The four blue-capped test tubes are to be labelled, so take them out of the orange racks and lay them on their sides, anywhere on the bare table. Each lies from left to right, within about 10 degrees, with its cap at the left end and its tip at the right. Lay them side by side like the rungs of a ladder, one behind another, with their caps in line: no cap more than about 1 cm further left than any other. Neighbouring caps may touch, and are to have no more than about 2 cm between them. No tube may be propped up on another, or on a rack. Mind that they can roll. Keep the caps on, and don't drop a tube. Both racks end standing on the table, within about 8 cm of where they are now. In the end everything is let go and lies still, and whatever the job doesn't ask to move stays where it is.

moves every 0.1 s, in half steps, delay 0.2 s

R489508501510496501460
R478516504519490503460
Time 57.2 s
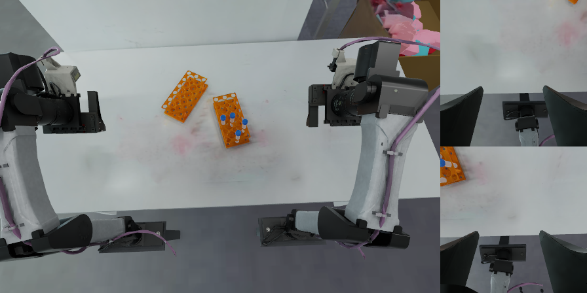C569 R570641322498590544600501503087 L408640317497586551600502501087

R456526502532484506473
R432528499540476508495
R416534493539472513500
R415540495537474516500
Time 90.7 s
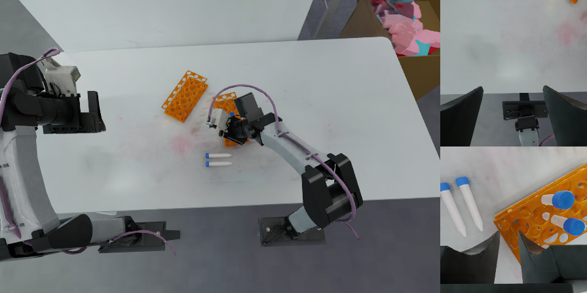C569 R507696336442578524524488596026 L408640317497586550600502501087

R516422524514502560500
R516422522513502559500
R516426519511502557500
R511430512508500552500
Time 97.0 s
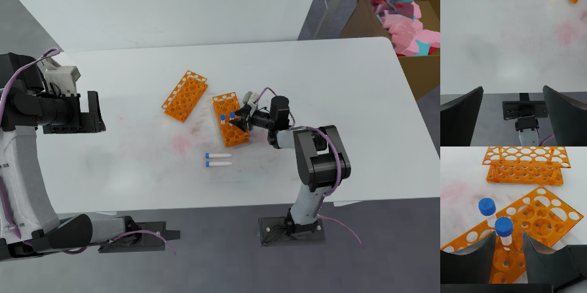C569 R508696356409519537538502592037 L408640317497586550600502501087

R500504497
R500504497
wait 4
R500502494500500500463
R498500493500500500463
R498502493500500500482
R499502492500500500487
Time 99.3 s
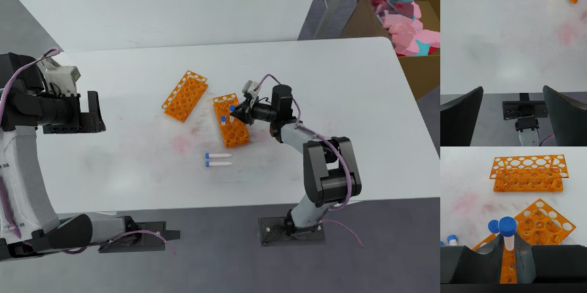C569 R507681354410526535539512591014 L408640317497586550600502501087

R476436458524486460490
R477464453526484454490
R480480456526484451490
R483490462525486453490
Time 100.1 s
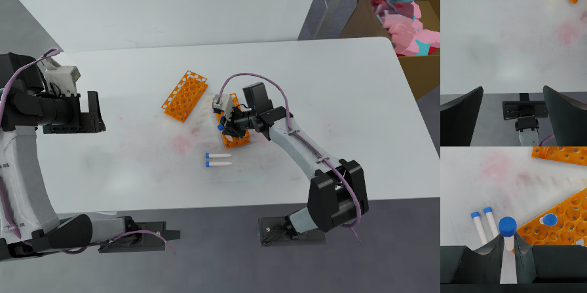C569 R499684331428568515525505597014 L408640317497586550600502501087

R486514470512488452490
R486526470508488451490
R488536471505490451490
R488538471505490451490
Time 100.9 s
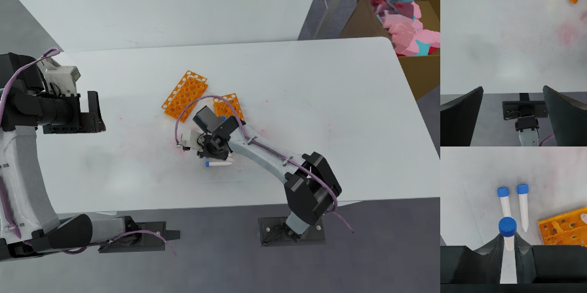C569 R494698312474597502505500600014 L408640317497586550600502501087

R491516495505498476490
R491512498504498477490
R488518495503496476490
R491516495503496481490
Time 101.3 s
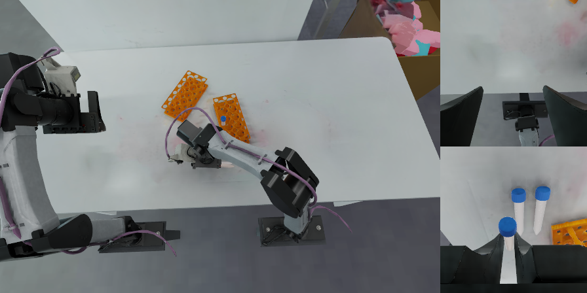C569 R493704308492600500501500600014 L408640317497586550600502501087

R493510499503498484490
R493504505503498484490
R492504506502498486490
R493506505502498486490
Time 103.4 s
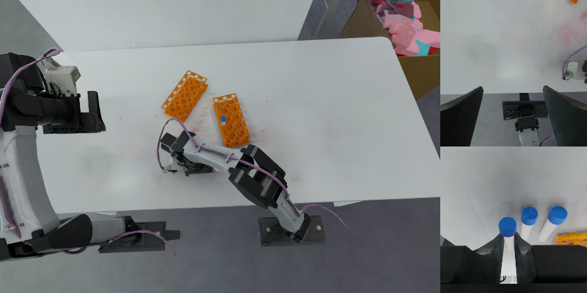C569 R492711306515599499497502600013 L408640317497586550600502501087

R504520493497500495490
R504520490497500495490
R502516491
R501512493497500497490
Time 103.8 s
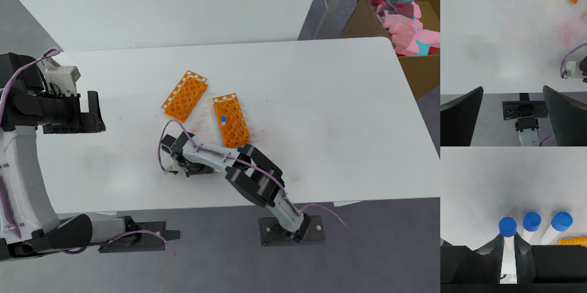C569 R493713305518598497497503600013 L408640317497586550600502501087

R502512491
R501512493
R501508493
R501508493
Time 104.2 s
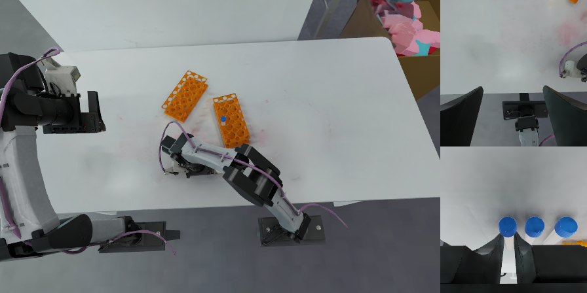C569 R493714305519598497497504600013 L408640317497586550600502501087

R501508493
R501508493
R501508493
R502508494
R504508493
R505508494
R505506494
R505506494
R505506494
R505506494
R503504497498500499514
R502500501500500500514
R499498502500500500512
R496494505
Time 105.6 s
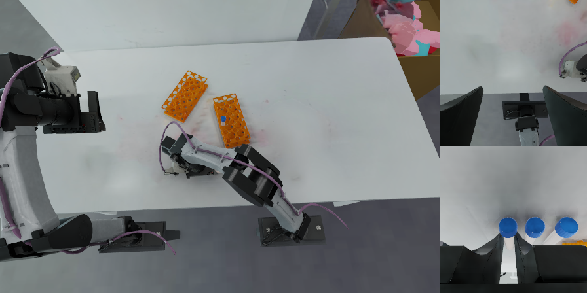C569 R494715304521598497497504600025 L408640317497586550600502501087

R495484506502500504500
R492474506503500508500
R489456509506500511500
R485438511510500516500
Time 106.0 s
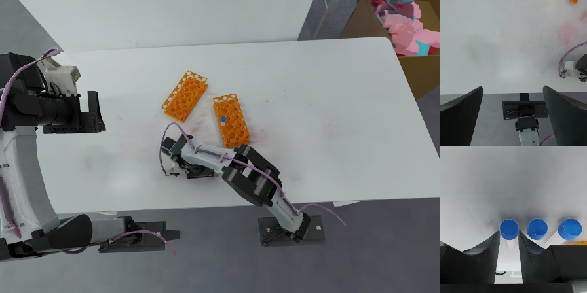C569 R494715304521598497497504600026 L408640317497586550600502501087

R480414514513500525500
R474392517516500530500
R485392527517502536500
R495406536513504540500
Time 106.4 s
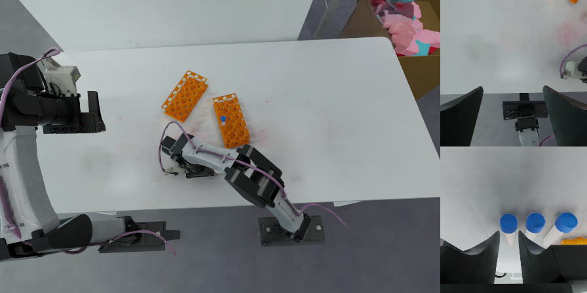C569 R492710305516599500497501600026 L408640317497586550600502501087

R510422543510504546500
R521432552511506552500
R527434555511506552500
R525434551509504553500
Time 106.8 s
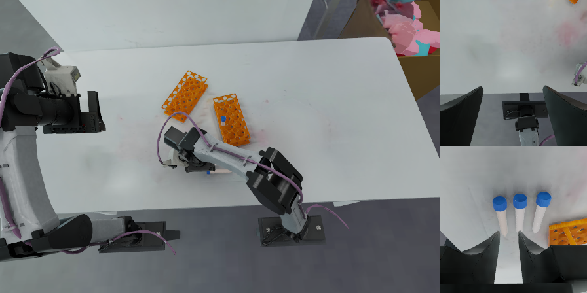C569 R492703309498600505500495600026 L408640317497586550600502501087

R521438550509502553500
R520440547509502553500
R520440547511500555500
R519438545511500555500
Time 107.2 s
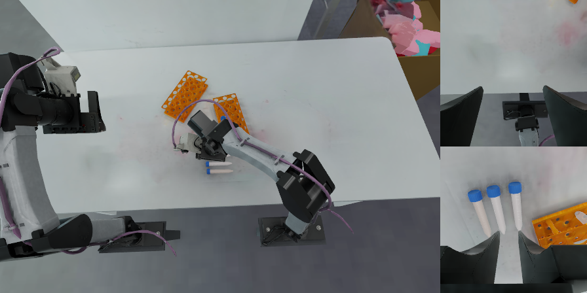C569 R496699317473596511508491599026 L408640317497586550600502501087

R519438545513500556500
R517438544513500556500
R519438543511500557500
R517438541511500557500
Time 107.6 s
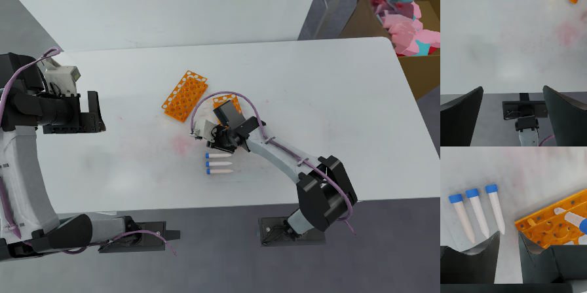C569 R500695327447583518517489598026 L408640317497586550600502501087

R517436541513498556500
R517436538513498556500
R517436538513500556500
R518438537510500556500
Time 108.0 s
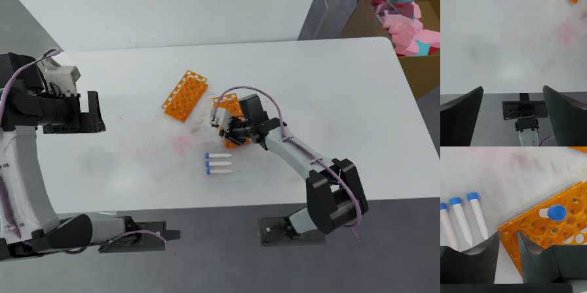C569 R503692336428565525524489596026 L408640317497586550600502501087

R518442531507500553500
R515450526503500548500
R512466516497500540500
R512480510492498533500
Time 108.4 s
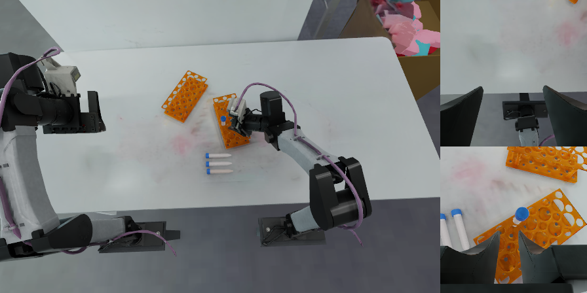C569 R506687344416543533530487595026 L408640317497586550600502501087

R512482510492500528500
R512482510493500523500
R511482512496502520500
R514482512498502517500
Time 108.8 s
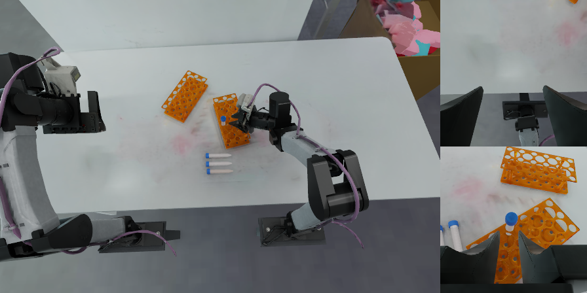C569 R507685347410528533532491594026 L408640317497586550600502501087

R511488512497502516500
R509492513497502516500
R509492511497502513500
R512492505495502509500
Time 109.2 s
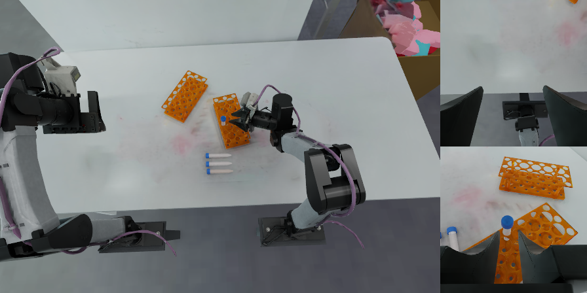C569 R506685350408519534533493594026 L408640317497586550600502501087

R512486505496502505500
R512482508
R513482509
R513482509
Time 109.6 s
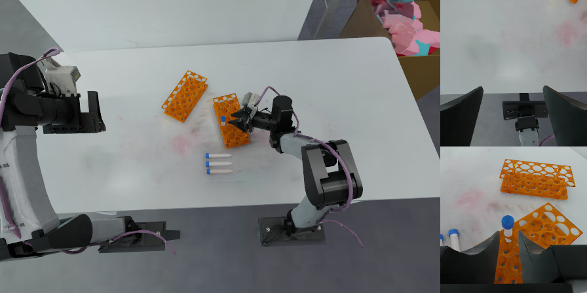C569 R506686349407517533533497594026 L408640317497586550600502501087

R511482509
R505482507
R500480506507500501500
R500480506507500501500
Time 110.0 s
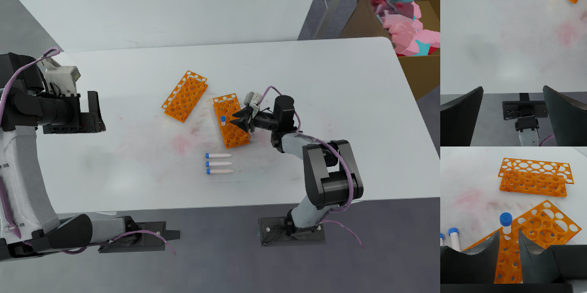C569 R508686349408518534534499594026 L408640317497586550600502501087

R500480506507500501500
R500482506506500500500
R499484507
R499488507
R499494504
hold
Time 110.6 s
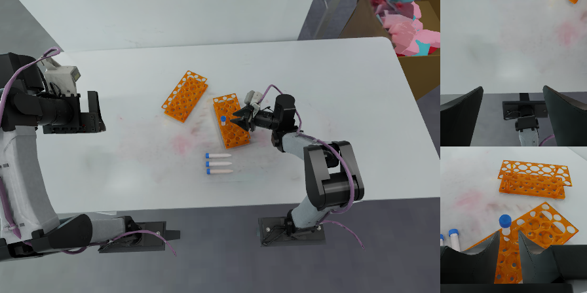C569 R508684350407517534534498594026 L408640317497586550600502501087

hold
R498514499498500499517
R497528497496502499517
R490542496493500499510
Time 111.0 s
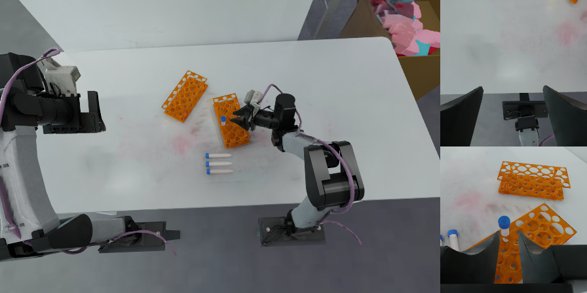C569 R508684350407517534534497594030 L408640317497586550600502501087

R485560495487500499500
R478578494481498497500
R474580493479498497500
R473564495483498498500
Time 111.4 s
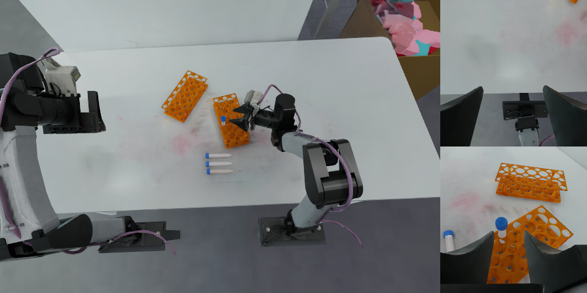C569 R507685351407516534534495594042 L408640317497586550600502501087

R474548499489498498500
R476540503489500498500
R475538505491500498500
R476538503491500498500
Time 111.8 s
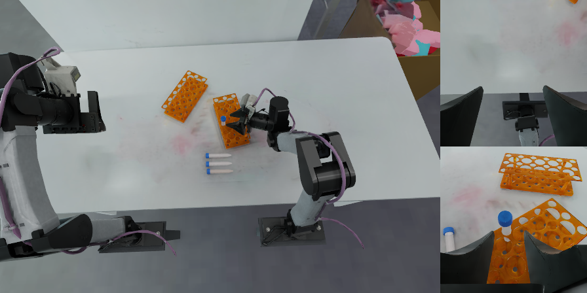C569 R505691351407518531531499595042 L408640317497586550600502501087

R480538501490500499500
R479536503491500498500
R476534503491500498500
R480532501491500498500
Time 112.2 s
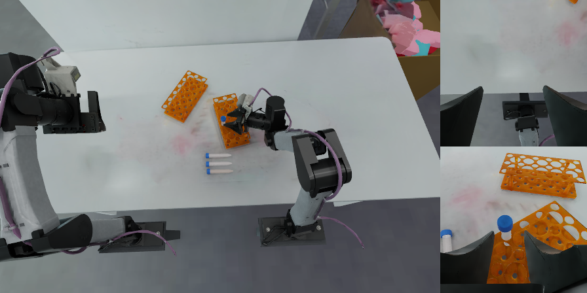C569 R502693351406518530530499595042 L408640317497586550600502501087

R486534498490502499500
R491534498490502499500
R493534496489502498500
R493534496489502498500
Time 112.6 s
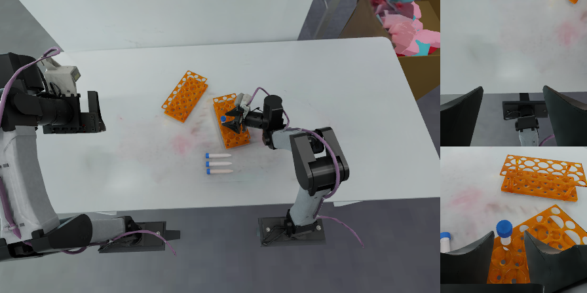C569 R500692352406517529529498596042 L408640317497586550600502501087

R493534496489502498500
R493528496491502498500
R496516499
R498506499
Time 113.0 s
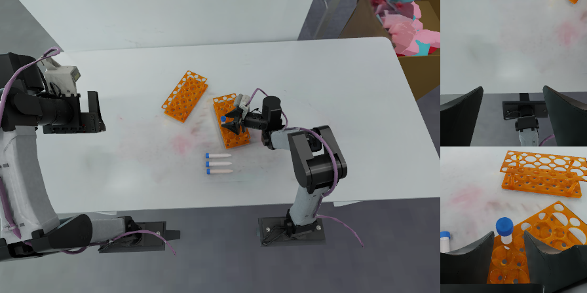C569 R500696352406519529529502596042 L408640317497586550600502501087

hold
hold
hold
hold
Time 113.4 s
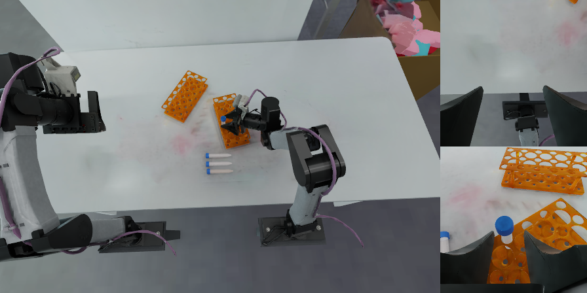C569 R499697352406519529530502595042 L408640317497586550600502501087

R500502497500500500460
R500502494500500500460
R500502494498500499477
R500502494497500500487
R501500496497500500487
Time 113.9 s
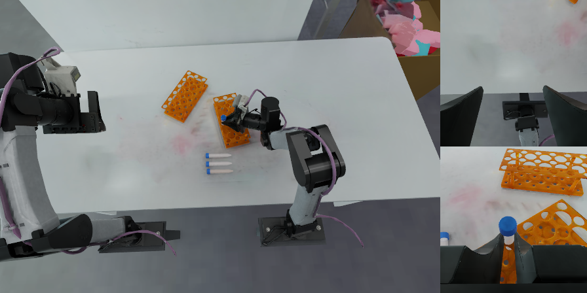C569 R499696352406519529530501595014 L408640317497586550600502501087

R500498497497500500487
R497488500
R497478503
R496458505
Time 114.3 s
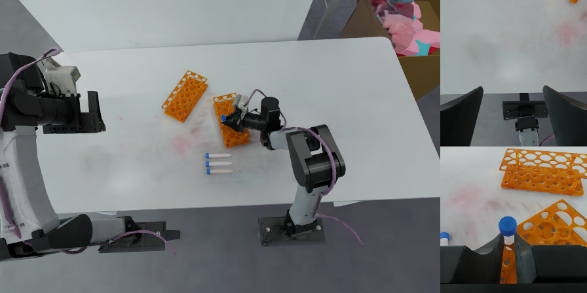C569 R499696352406519529530502595014 L408640317497586550600502501087

R496438505
R496412505506500502490
R495386512513500503490
R495366512516500503490
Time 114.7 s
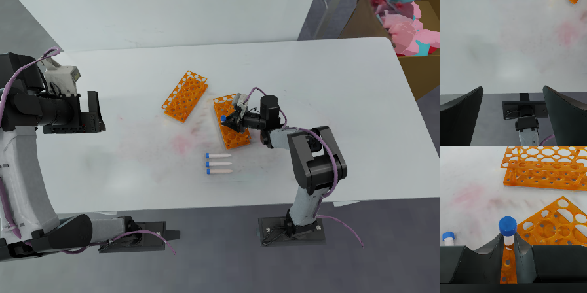C569 R499696351407523528530508595014 L408640317497586550600502501087

R496360510516500503490
R494384489514496493490
R491408468514494483490
R485442450518490470490
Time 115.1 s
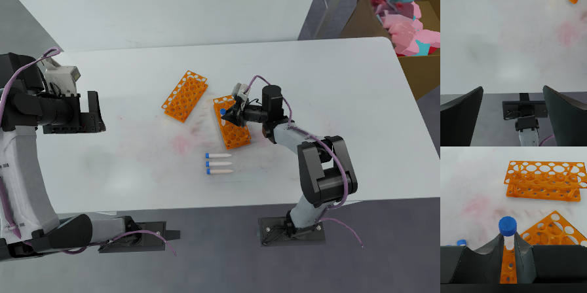C569 R499683351407524528531510595014 L408640317497586550600502501087

R484460449523488462490
R487474454525488456490
R490480460526488454490
R493486462526488454490
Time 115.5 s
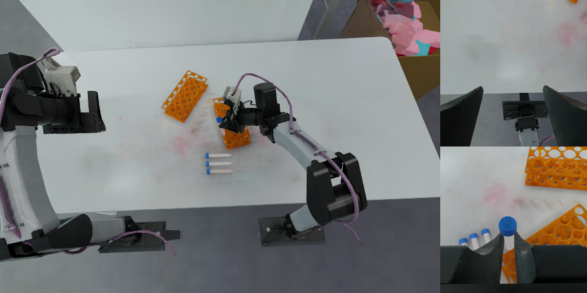C569 R497681338412543519526513596014 L408640317497586550600502501087

R493490462525488456490
R495494464522488456490
R495498464518490455490
R495500466518490455490
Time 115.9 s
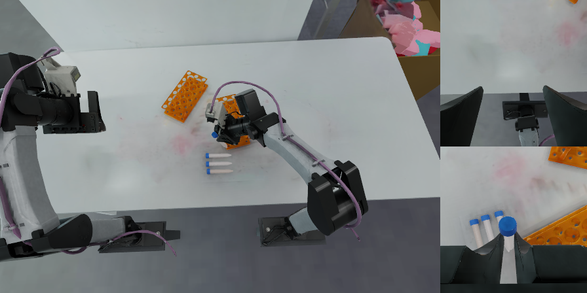C569 R495686326425566511520507598014 L408640317497586550600502501087

R493506465515490455490
R495516466511490454490
R495528466509492453490
R496534465508494451490
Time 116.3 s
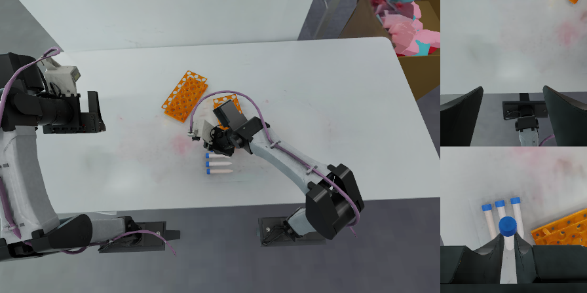C569 R494689316444583506512501599014 L408640317497586550600502501087

R495534464505494451490
R495534466504496453490
R494534471504496456490
R495520485506500471490
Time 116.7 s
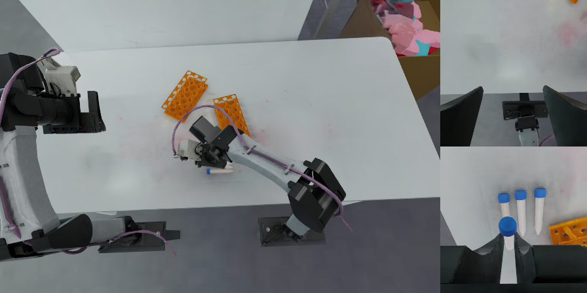C569 R493698305474596500503500600014 L408640317497586550600502501087

R494516492505500476490
R495512493505500476490
R491518489503498476490
R492516491503498481490
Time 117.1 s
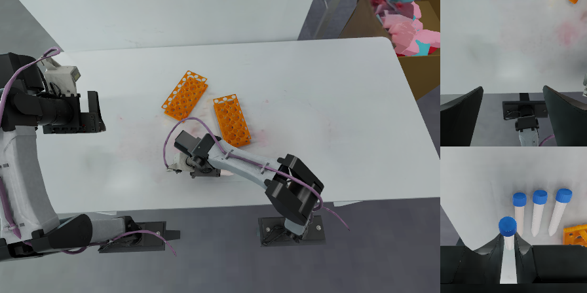C569 R493703300490599499500501600014 L408640317497586550600502501087

R495510496503500484490
R494504500503500484490
R493504502502500486490
R493508502502498486490
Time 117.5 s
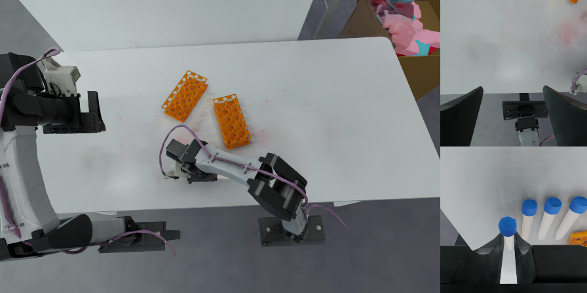C569 R493708297504600498498502600014 L408640317497586550600502501087

R495504503502498489490
R495504503502498489490
R495504503501498490490
R493502505502500494490
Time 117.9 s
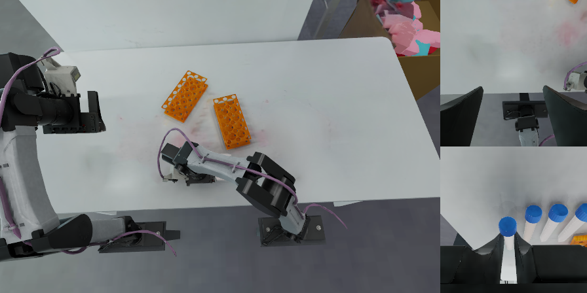C569 R493710297511599498497503600014 L408640317497586550600502501087

R495498506
R495492506
R495490506
R495490506
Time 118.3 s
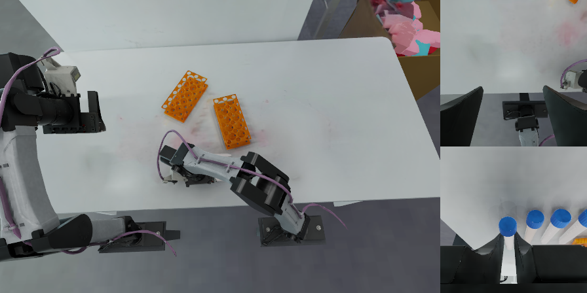C569 R493711296515599498497503600014 L408640317497586550600502501087

R496492505
R499496502
hold
hold
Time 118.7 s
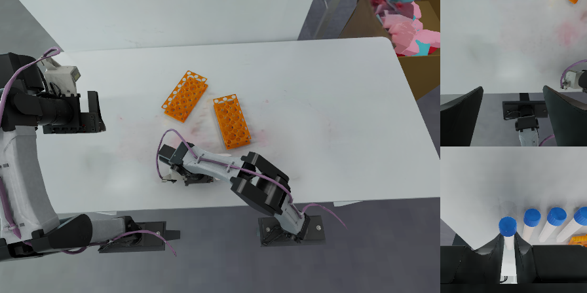C569 R492710297515599499497502600014 L408640317497586550600502501087

hold
R503508500498500496490
R504514498
R505520497497500495490
R505516497
R505518497
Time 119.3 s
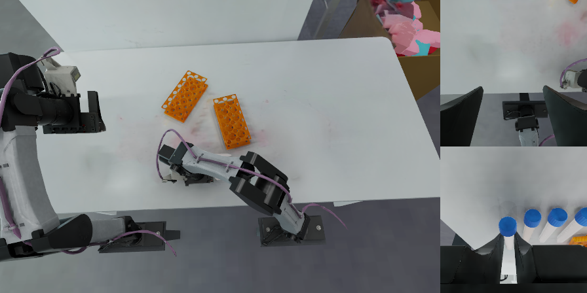C569 R492711297517599498497502600014 L408640317497586550600502501087

R507518495498500496490
R508518494497500495490
R510520495495500493490
R508520494497500495490
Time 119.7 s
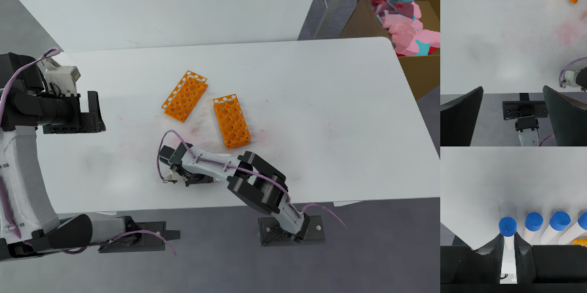C569 R493713297518598497497503600014 L408640317497586550600502501087

R505514497
R504510498
R504510498
R503510497
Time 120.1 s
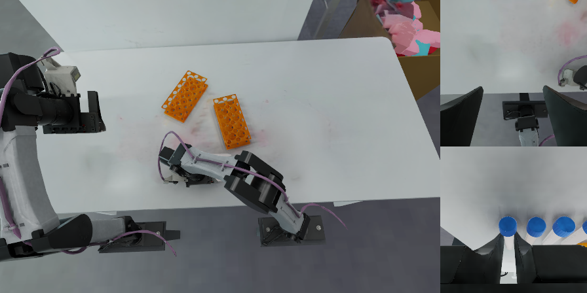C569 R493714296520598497497504600014 L408640317497586550600502501087

R504510498
R504510498
R505508497
R505508497
R505508497
R507508495
R505508497
R505508497
R505508497
R504504498498500499514
R500500500500500500514
R500498500500500500512
R496490505
R493482505503500505500
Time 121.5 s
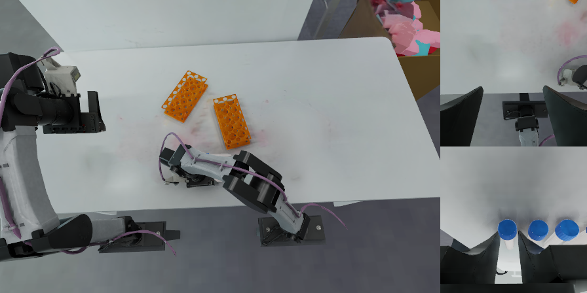C569 R494715296521598496497504600025 L408640317497586550600502501087

R492472506503500508500
R488454508505500512500
R487436509508500518500
R478412513513500525500
R474388515517500533500
R477380514515500529500
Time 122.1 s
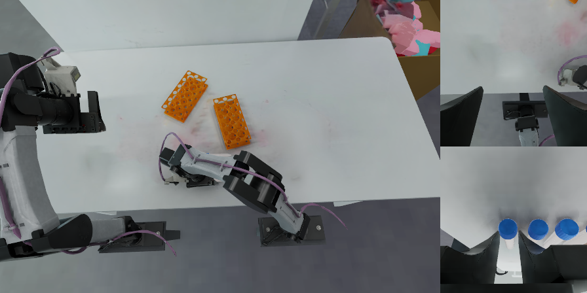C569 R493713296519598497497503600026 L408640317497586550600502501087

R484382510511500520500
R484398510508500515500
R477406514508500518500
R478420513510500519500
